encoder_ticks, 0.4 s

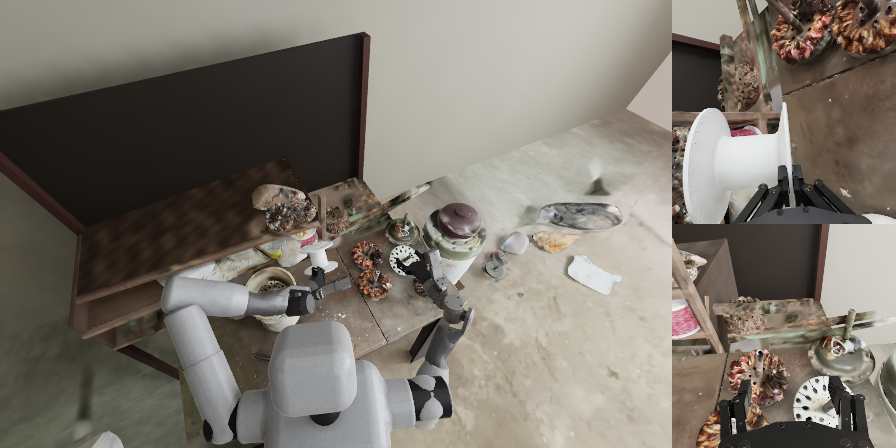R joints -1 8 33 -124 -7 47 55, 471 -321 261, 93 28 -25, 29 -96 1, 72. L joints -118 23 127 -120 -89 37 37, 469 -5 207, 74 -29 -61, -67 -16 -73, 4. Camera -96 -37 1216, 62 -3 -79, -8 -100 -3
2037,2140,2428,635,1972,2587,2678,72,701,2306,3492,686,1033,2470,2471,4

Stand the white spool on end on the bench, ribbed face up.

2037,2140,2428,635,1972,2587,2678,72,811,2193,3523,744,1049,2527,2604,0
